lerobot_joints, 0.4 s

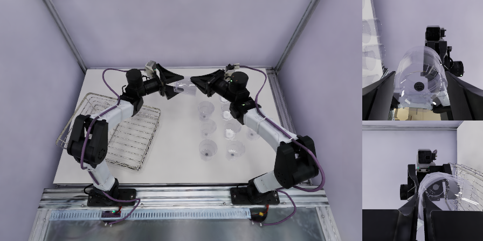R joints 20 84 60 19 -23 87, 390 -49 326, 71 70 -7, -4 -6 -100, 6. L joints -20 101 66 33 46 -89, 398 8 290, 42 -91 -2, 1 -2 100, 71. Camera -177 5 960, 51 0 -86, -1 -100 -1
{"right_j1.pos": 20.4, "right_j2.pos": 83.9, "right_j3.pos": 59.8, "right_j4.pos": 19.1, "right_j5.pos": -23.5, "right_j6.pos": 86.9, "right_grip.pos": 7, "left_j1.pos": -19.5, "left_j2.pos": 101.1, "left_j3.pos": 66.4, "left_j4.pos": 32.8, "left_j5.pos": 45.7, "left_j6.pos": -88.8, "left_grip.pos": 79}

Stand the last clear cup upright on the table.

{"right_j1.pos": 17.1, "right_j2.pos": 84.3, "right_j3.pos": 60.2, "right_j4.pos": 18.9, "right_j5.pos": -23.6, "right_j6.pos": 86.5, "right_grip.pos": 0, "left_j1.pos": -15.9, "left_j2.pos": 100.9, "left_j3.pos": 66.0, "left_j4.pos": 32.8, "left_j5.pos": 45.6, "left_j6.pos": -89.0, "left_grip.pos": 100}
